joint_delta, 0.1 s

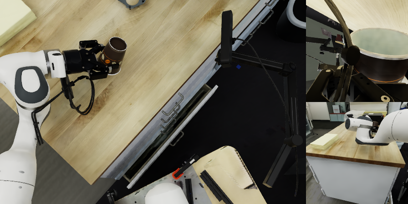R joints 79 81 -80 -108 11 110 84, 552 -71 286, -16 -93 -34, 98 -10 -19, 74. Camera 139 -9 1207, 23 -11 -97, -44 -90 0

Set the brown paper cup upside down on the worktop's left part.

R500483511525498473556499
